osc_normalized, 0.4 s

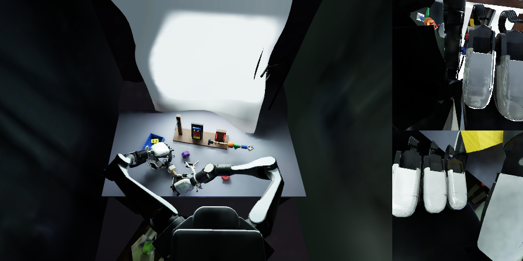R 266 167 29, 20 15 -97, 67 -74 3, 44, tips 42 111 74, 46 40 80, 22 79 11, 36 77 -2, 48 77 -19. L 362 249 25, -40 -49 -77, 74 -67 3, 25, tips 21 -98 80, 21 -46 81, 16 -73 18, 32 -72 8, 49 -71 -4. Camera -127 50 1248, 51 3 -86, 6 -100 0

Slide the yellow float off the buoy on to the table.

[-0.105, -0.169, 0.052, -0.006, 0.044, 0.018, 0.43, 0.000, 0.000, 0.000, 0.000, 0.000, 0.000, 0.000, 0.000, 0.000, 0.000, 0.000, 0.000, 0.000, 0.000, 0.000, 0.000, 0.000, 0.000, -0.004, 0.002, -0.001, 0.79, 0.000, 0.000, 0.000, 0.000, 0.000, 0.000, 0.000, 0.000, 0.000, 0.000, 0.000, 0.000, 0.000, 0.000, 0.000]
